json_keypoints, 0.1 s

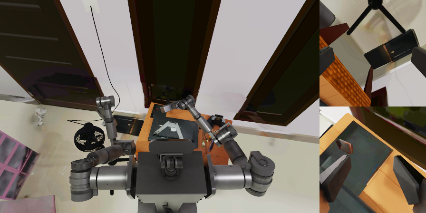R 633 -3 86, 50 31 -81, 43 -90 -8, 45. L 458 411 117, -1 -1 -100, 68 73 -2, 80. Camera -198 27 1380, 54 2 -84, 0 -100 -2
{"right": {"points": [572.7, -39.7, 183.3, 618.9, 26.6, 88.8, 646.9, -32.0, 83.8]}, "left": {"points": [458.8, 412.6, 237.3, 492.0, 447.4, 116.5, 423.7, 374.3, 118.1]}}

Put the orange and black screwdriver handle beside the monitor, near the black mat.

{"right": {"points": [560.8, -100.5, 190.0, 612.5, -37.4, 96.1, 633.8, -99.1, 89.3]}, "left": {"points": [458.7, 412.9, 237.3, 491.9, 447.6, 116.5, 423.7, 374.5, 118.2]}}
